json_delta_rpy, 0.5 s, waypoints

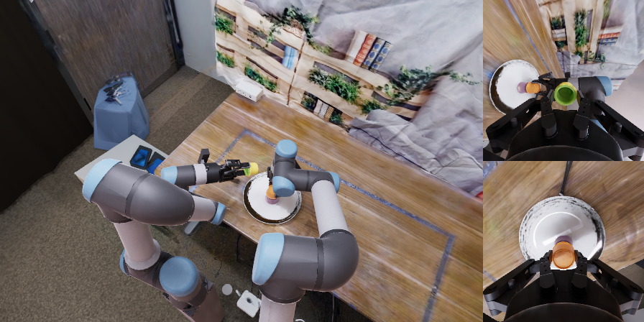R 511 182 89, -6 4 -100, -54 -84 0, 46. L 429 285 268, 75 -61 -26, 13 -25 96, 49. Camera -93 -58 1262, 46 31 -83, 56 -83 0

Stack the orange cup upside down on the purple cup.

{"right": {"position": {"x": 0.1, "y": 0.0, "z": -2.8}, "rotation": {"roll": -2.5, "pitch": -3.5, "yaw": 0.1}, "grip": 0.07}, "left": {"position": {"x": -0.1, "y": -0.1, "z": 0.0}, "rotation": {"roll": 0.0, "pitch": 0.0, "yaw": -0.1}, "grip": 0.48}}
